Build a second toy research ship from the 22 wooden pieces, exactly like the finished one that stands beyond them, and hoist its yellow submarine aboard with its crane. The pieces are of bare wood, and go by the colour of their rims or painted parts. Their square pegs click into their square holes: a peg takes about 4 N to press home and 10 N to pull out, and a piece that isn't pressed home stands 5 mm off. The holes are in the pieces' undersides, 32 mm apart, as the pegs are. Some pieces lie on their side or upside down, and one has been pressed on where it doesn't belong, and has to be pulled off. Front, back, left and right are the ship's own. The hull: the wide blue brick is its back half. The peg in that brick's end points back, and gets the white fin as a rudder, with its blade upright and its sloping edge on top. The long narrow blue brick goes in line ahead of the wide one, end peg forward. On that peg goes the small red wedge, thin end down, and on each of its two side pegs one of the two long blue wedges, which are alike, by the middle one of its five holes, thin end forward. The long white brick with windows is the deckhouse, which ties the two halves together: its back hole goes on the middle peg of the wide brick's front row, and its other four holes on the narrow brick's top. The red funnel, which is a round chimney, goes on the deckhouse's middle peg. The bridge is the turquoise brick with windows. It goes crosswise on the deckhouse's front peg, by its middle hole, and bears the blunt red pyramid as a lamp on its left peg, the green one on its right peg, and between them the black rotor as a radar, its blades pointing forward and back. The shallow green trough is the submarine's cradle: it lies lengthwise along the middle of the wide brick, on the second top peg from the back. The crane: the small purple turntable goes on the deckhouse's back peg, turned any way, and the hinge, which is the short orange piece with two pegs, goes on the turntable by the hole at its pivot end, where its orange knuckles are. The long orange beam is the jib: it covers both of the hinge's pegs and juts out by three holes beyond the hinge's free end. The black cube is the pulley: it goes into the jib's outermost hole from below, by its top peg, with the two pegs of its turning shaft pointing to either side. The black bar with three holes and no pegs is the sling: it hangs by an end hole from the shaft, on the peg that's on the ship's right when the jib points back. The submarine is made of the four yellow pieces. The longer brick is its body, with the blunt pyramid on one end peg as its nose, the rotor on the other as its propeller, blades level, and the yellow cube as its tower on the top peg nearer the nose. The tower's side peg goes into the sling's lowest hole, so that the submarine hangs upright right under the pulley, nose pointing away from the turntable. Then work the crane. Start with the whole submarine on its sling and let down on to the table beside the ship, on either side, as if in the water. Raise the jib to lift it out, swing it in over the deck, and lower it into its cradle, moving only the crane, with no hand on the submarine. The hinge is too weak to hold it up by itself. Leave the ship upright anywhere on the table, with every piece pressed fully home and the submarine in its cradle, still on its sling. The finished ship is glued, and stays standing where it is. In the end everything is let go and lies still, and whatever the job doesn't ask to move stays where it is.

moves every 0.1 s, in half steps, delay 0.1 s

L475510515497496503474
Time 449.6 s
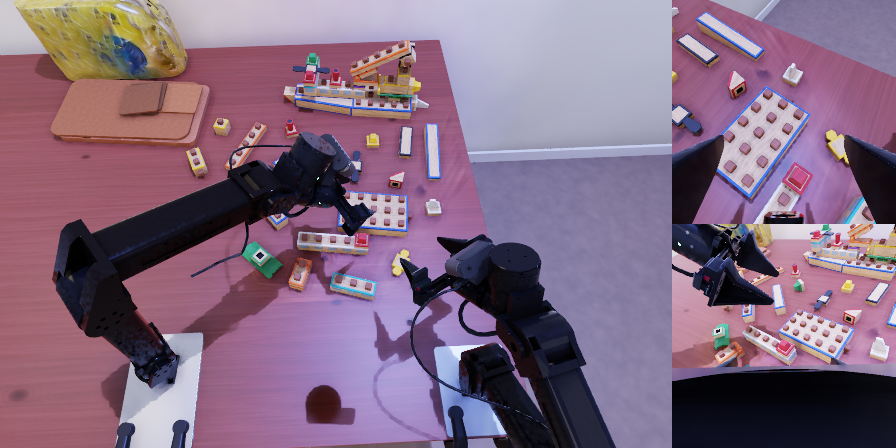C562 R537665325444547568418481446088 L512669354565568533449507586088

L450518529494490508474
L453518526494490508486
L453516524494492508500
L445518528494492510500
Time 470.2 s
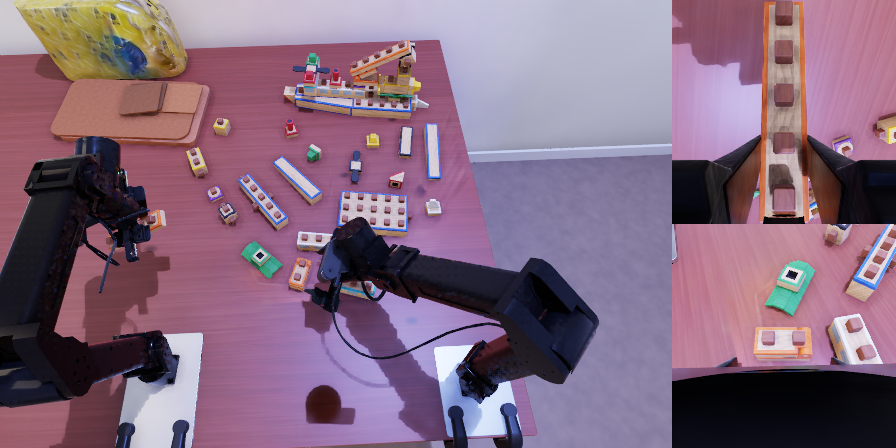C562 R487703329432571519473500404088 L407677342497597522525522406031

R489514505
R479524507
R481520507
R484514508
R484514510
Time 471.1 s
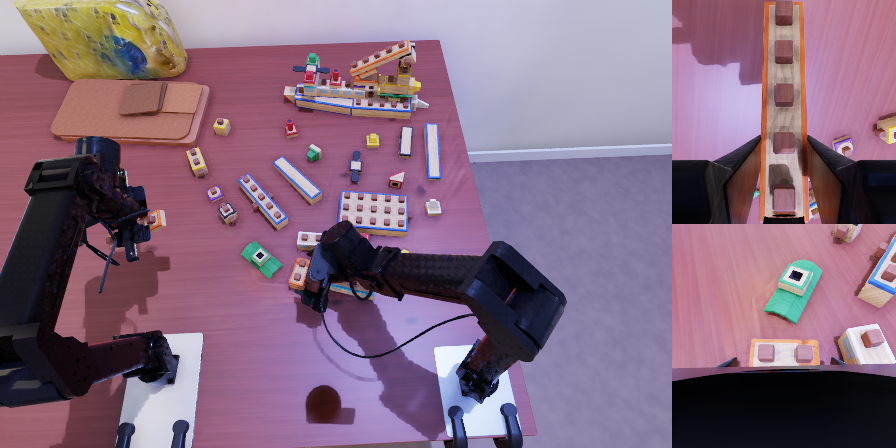C562 R481709330431571518474500403088 L407677342497597522525522406031

R494510508
R494512508
R497508505
R499504504
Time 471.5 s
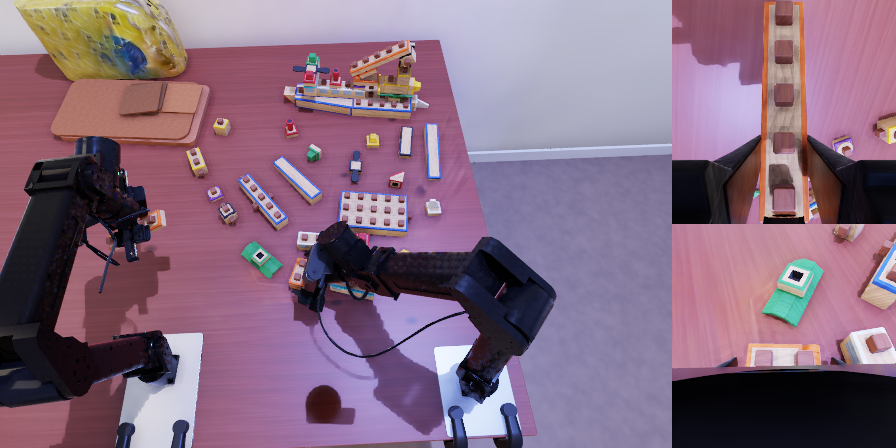C562 R480711331431571518474500403088 L407677342497597522525522406031

R501502504500504500460
R503502503500504498460
R503502503500504498460
R504504501500504498460
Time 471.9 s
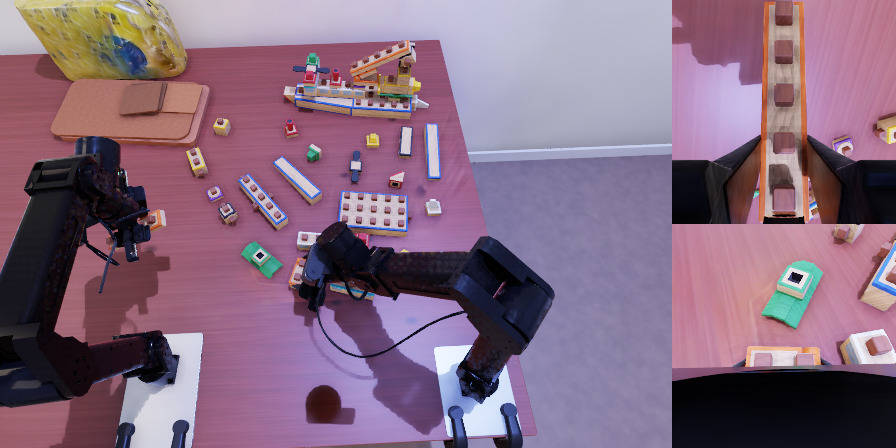C562 R479710331431570519473500404063 L407677342497597522525522406031

R504504501500504498460
R504502501500502498460
R504502501
R502504500
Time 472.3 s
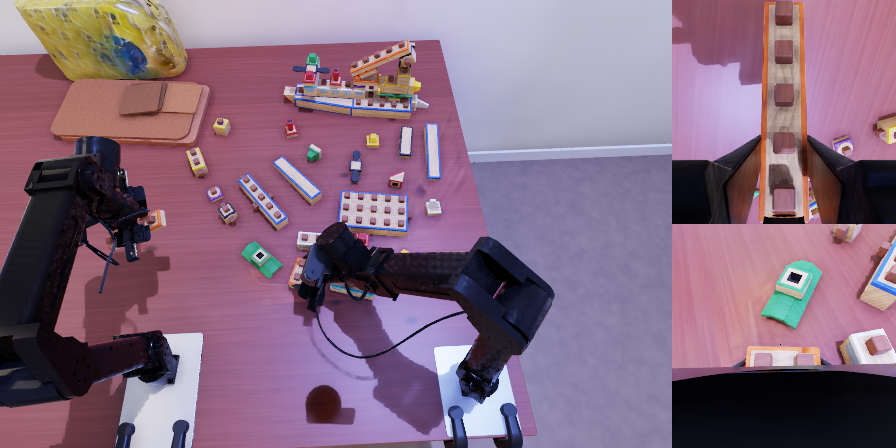C562 R479710331432570519473500404063 L407677342497597522525522406031

R502504500
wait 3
L510512498495494505490
L521524495488488509490
L531538490481478515490
L533546485478472520490
L537550482477470522490
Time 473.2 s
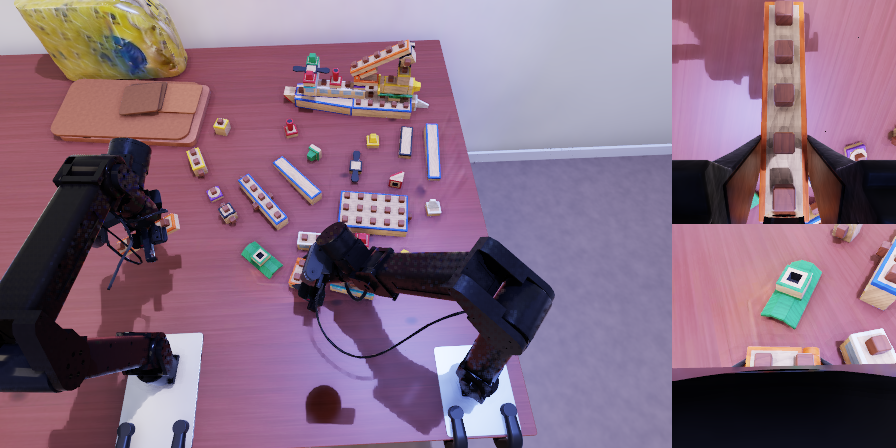C562 R479710331432570519473500404063 L414683341487599512531515406031

L536548480477468522490
L536548479477468522490
L536546479477468524490
L537544482477468524490
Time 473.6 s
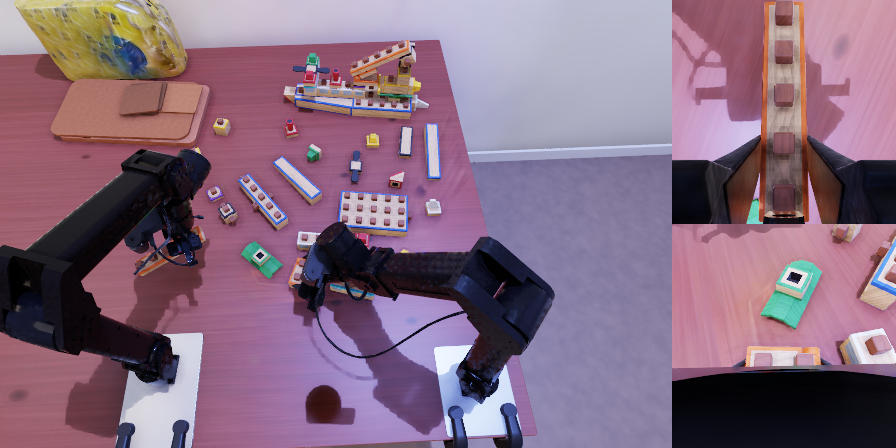C562 R479710331432570519473500404063 L423694338473596493546506411031

L537544482477468524490
L534542479477470522490
L530538478478474520490
L520524481483480515490
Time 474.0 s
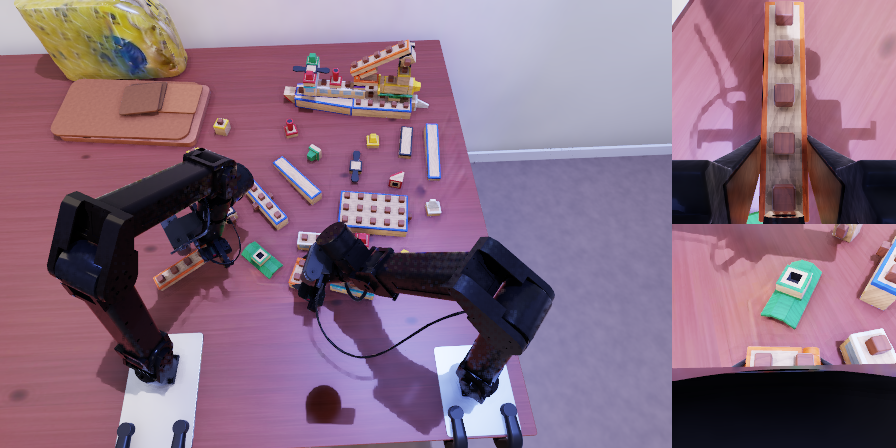C562 R479710331432570519473500404063 L430703336463590475560502420031

L511522485485484512490
L505522486486486510490
L500516485487490507490
L499512488493496504490
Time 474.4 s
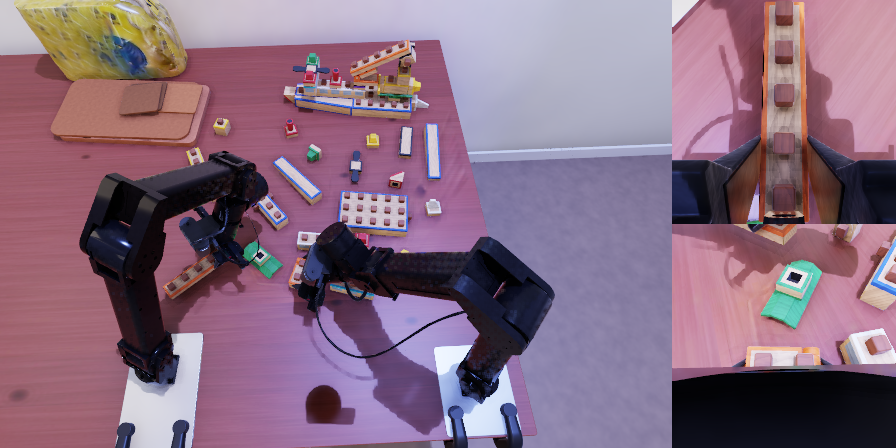C562 R479710331432570519473500404063 L432708335461586467566501425031

L498512490494498501490
L498514490494500501490
L498508490494498501490
L497508488494498501490
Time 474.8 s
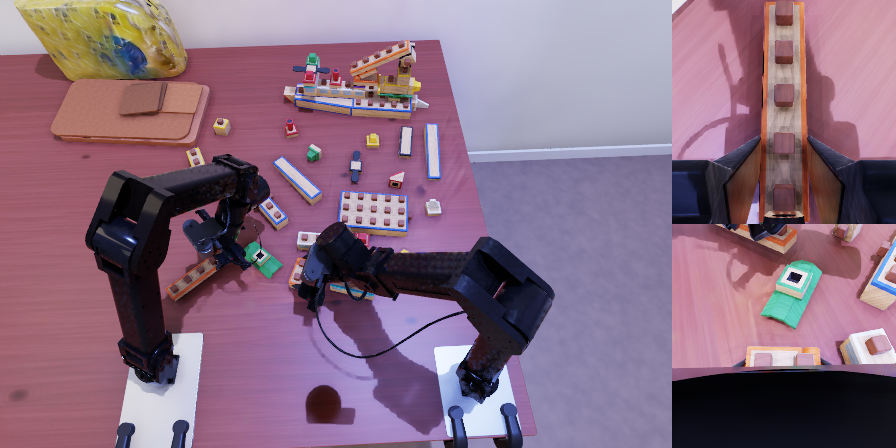C562 R479710331432570519473500404063 L432710336461586468566502425031

L497510488492498502490
L497514488492500502490
L497512488494500501490
L497506488494500501490
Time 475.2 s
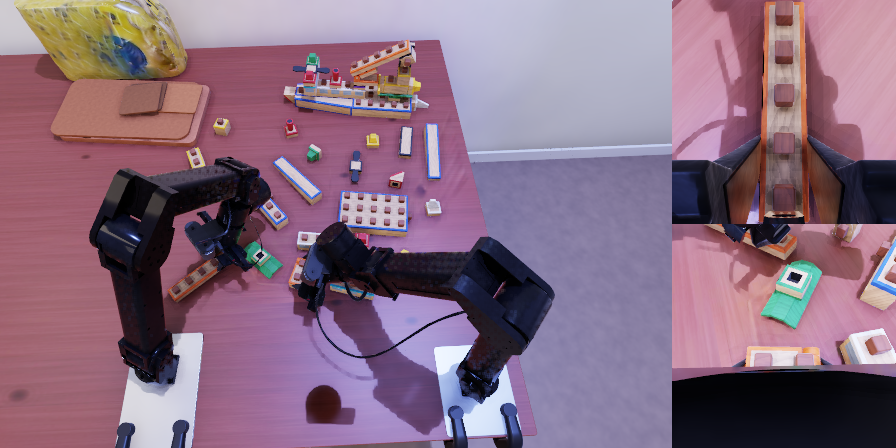C562 R479710331432570519473500404063 L432713336460586467566502425031

L498502490494500501490
L498502490
L498500490
L498500490
L498500490
L498500492
L498500492
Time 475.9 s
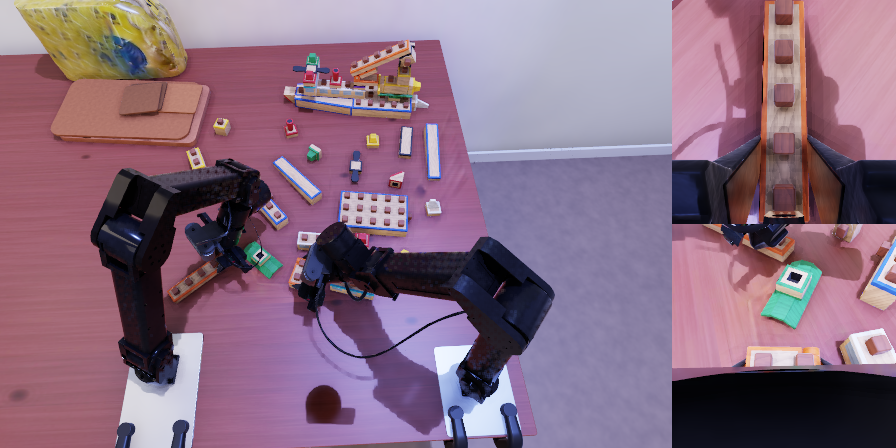C562 R479710331432570519473500404063 L432713335460585466566501425031

L499498494
L500498494
L499500496
hold
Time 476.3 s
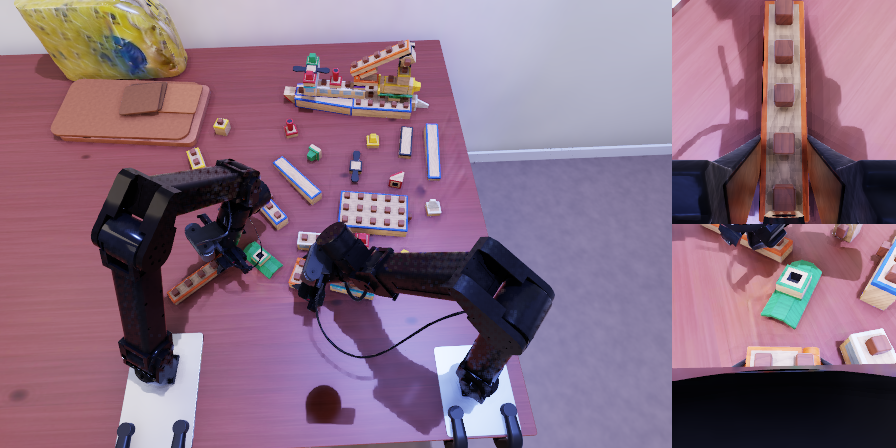C562 R479710331432570519473500404063 L432713334460585465566500425031

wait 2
L500500500500500500519
L500500500500500500519
L500500500500500500516
hold
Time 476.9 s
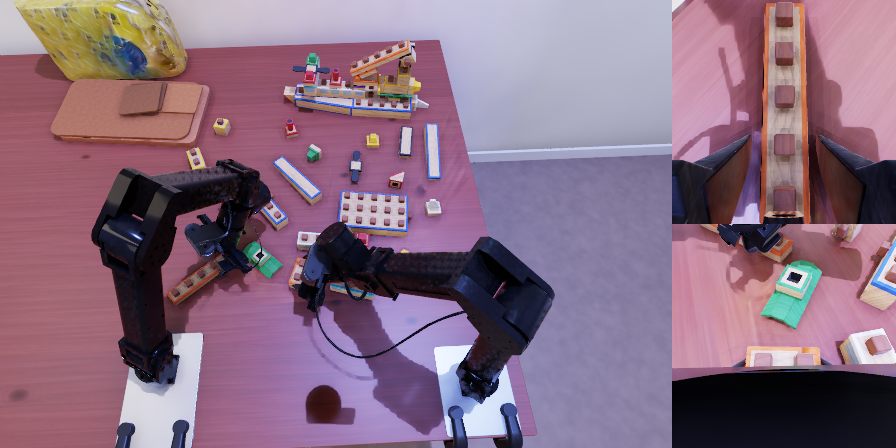C562 R479710331432570519473500404063 L432713334460585465566500425049

hold
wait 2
L511478510
L521458517
L528450522510500489500
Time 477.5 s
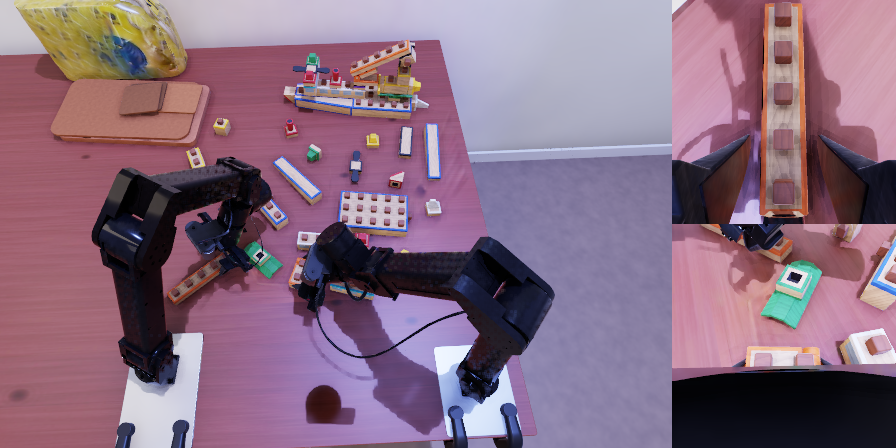C562 R479710331432570519473500404063 L434709336460585466565500424049

L528452520517498479500
L531452525522500472500
L535454530523500469500
L524480523519500477512
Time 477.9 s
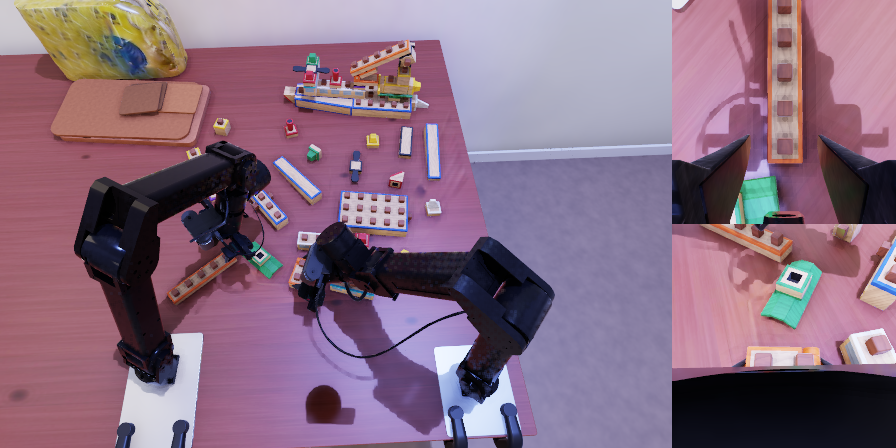C562 R479710331432570519473500404063 L438702340471592474566500425049

L511502512513500486512
L503516505508500492507
L504514507508500492500
L504506507507500494500
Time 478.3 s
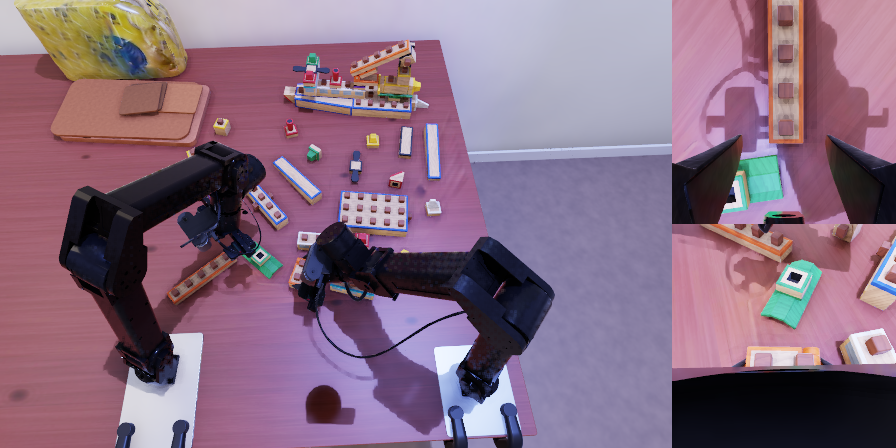C562 R479710331432570519473500404063 L440702341479596481566499425061

L504502507
L503500505
L503498503
L503498503
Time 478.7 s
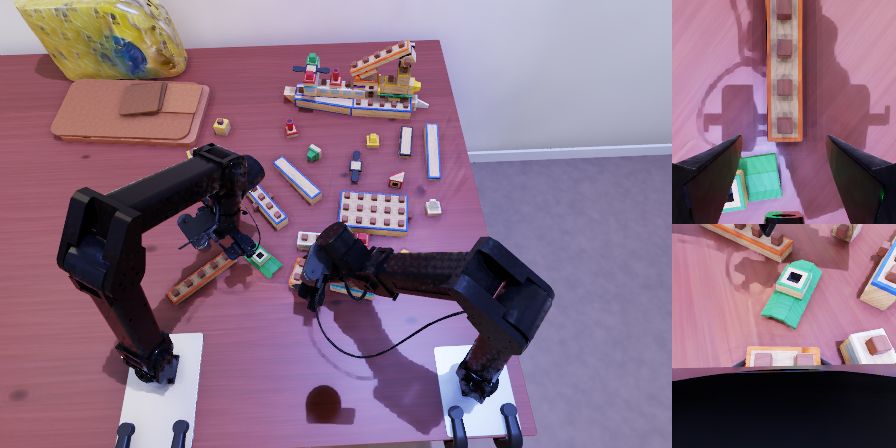C562 R479710331432570519473500404063 L440702341480596482566500425061

L503498503
L503500503
hold
hold
hold
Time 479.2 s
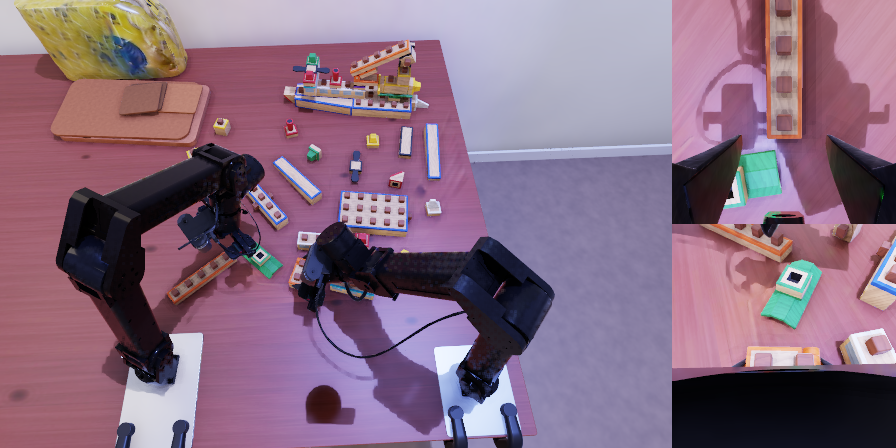C562 R479710331432570519473500404063 L440702342481597483566500425061

hold
L495516497
L493530496
L493530498
L496526501
L496526499
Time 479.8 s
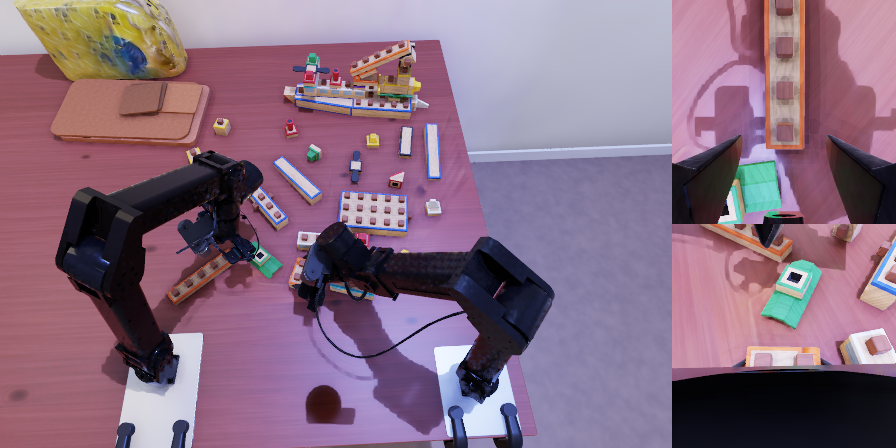C562 R479710331432570519473500404063 L439707341481597483566500425061

L496522499
L496520499
L496516499
L496516499
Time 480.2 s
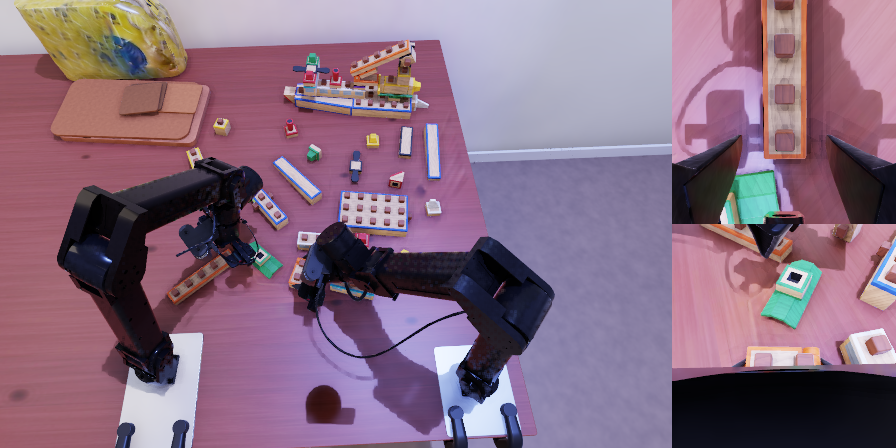C562 R479710331432570519473500404063 L439711340481597483566500425061

L496516499
L496516499
L496510501
L498506500
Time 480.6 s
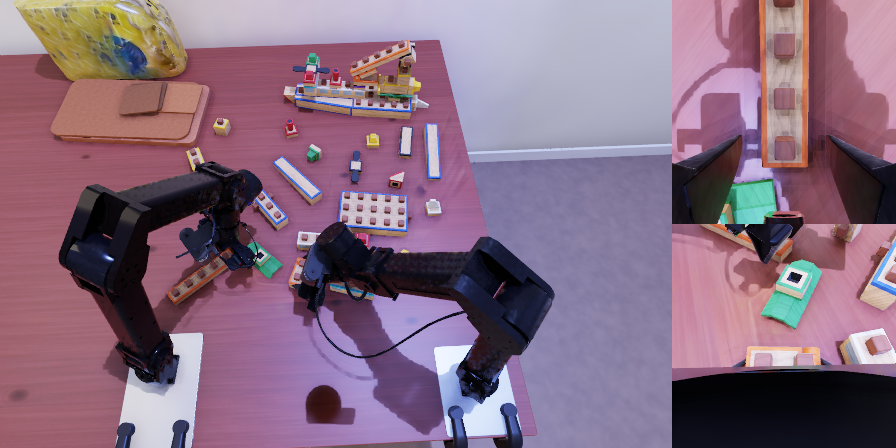C562 R479710331432570519473500404063 L438713340481597483566500425061

L498504500498500500460
L498502500498500500460
L498502500498500500460
L498502500498500500470
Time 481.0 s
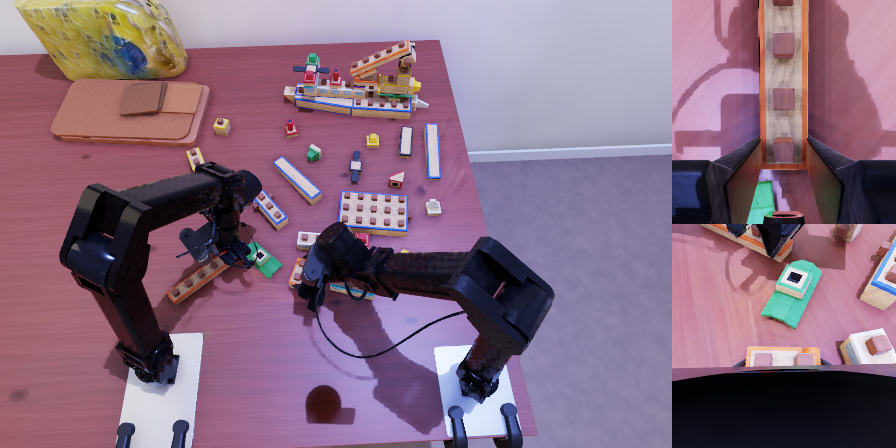C562 R479710331432570519473500404063 L438713340481597483566500425031

L498500500500500500470
L498500500500500500470
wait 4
L500474500
L500446500
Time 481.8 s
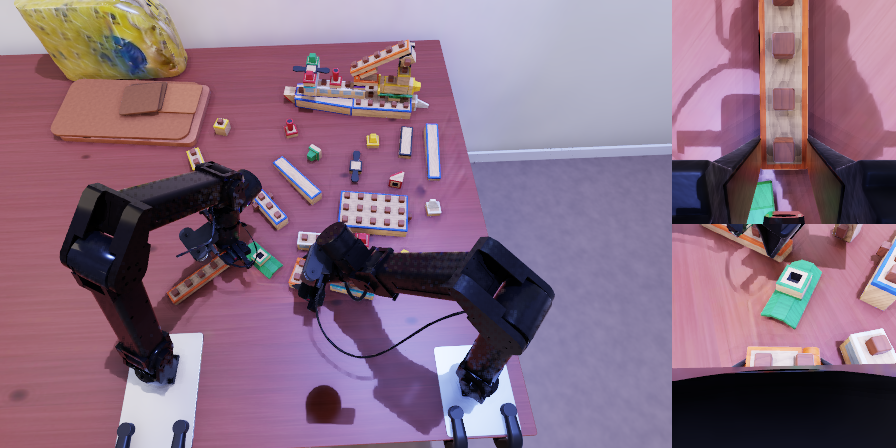C562 R479710331432570519473500404063 L438712340482597482566499425031

L496432534500504500490
L490436565498506500490
L486456574499508502490
L488468565497508503490
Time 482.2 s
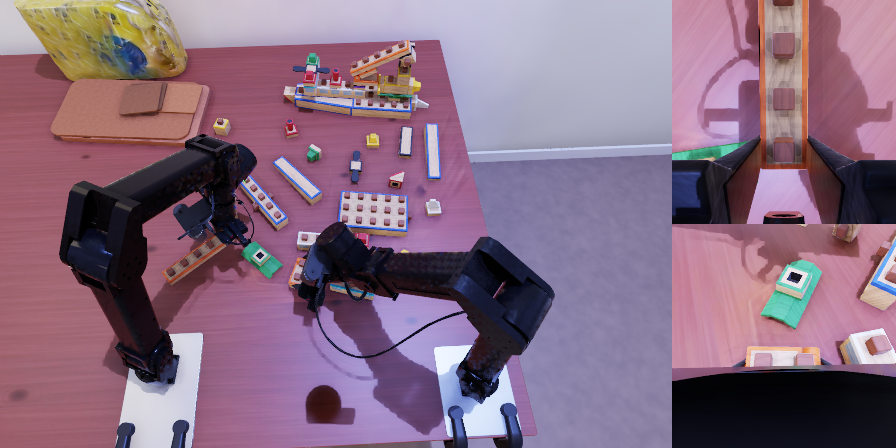C562 R479710331432570519473500404063 L437701352482597485564500424031

L490474560497508503490
L491480556499508502490
L493484545497506503490
L495488536497506503490
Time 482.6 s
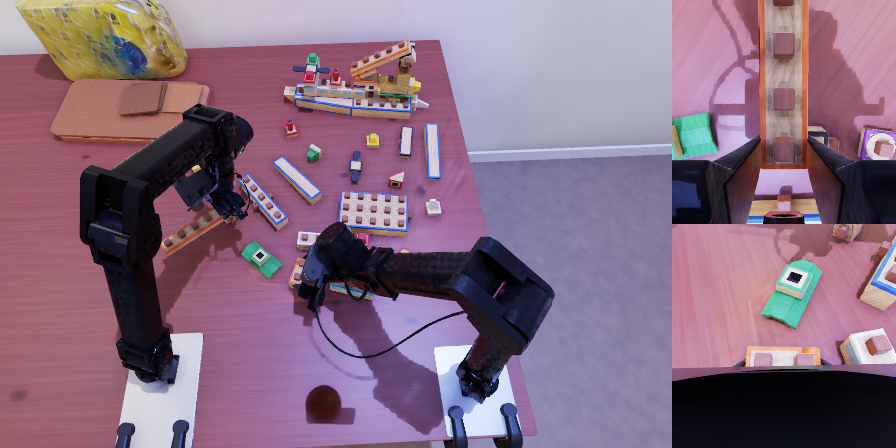C562 R479710331432570519473500404063 L436697363481597485562499421031

L495490528
L495492522
L497502511
L497510503
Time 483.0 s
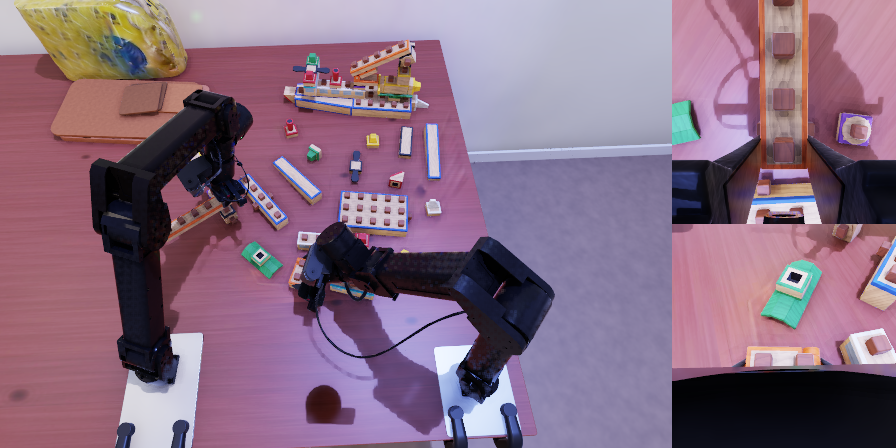C562 R479710331432570519473500404063 L435697368481597484560499420031

L500514500
L500516502
L500516502500502500490
L500516502
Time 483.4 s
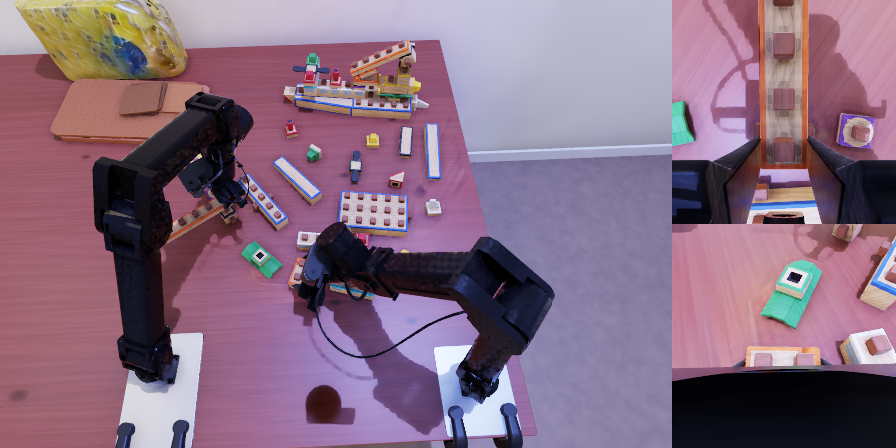C562 R479710331432570519473500404063 L435699368481597484560499420031

L500510502
L500506502
hold
hold
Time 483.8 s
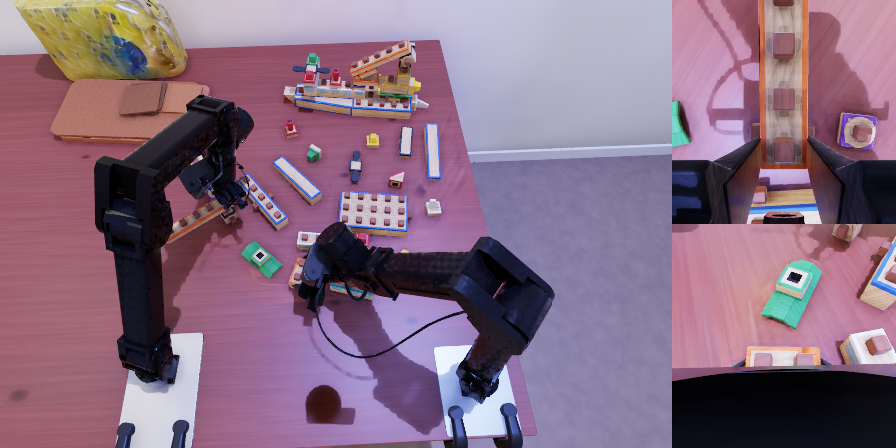C562 R479710331432570519473500404063 L435700369481597484560499420031

hold
L501504498
L501506498
L502508500
L502508501
L502508500
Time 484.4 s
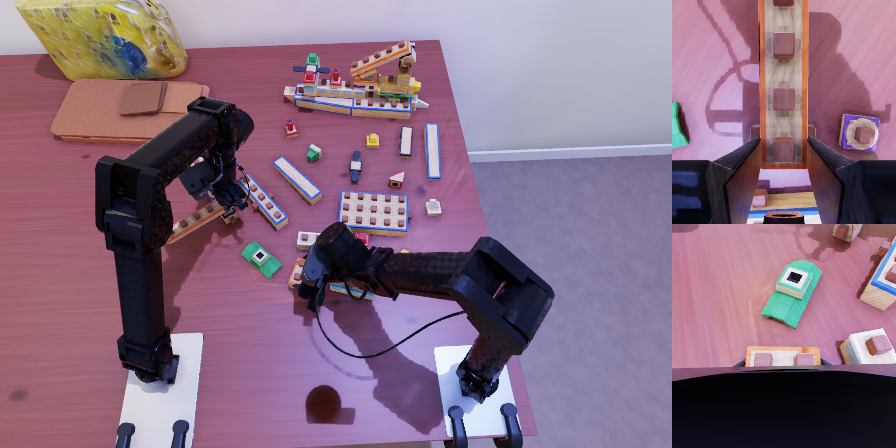C562 R479710331432570519473500404063 L435702369481597484560499420031

L502508500
L502508500
L500508500
L500514500
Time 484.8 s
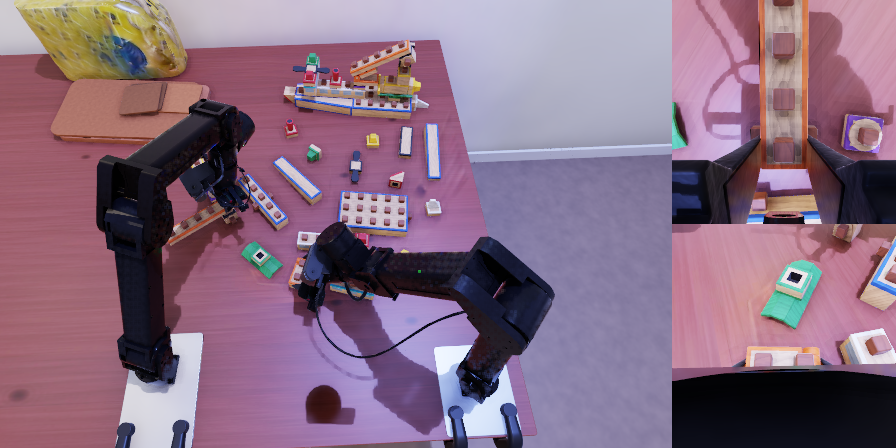C562 R479710331432570519473500404063 L435703368480597484560498420031

L502516500
L502522500
L504528499498498500490
L504528499
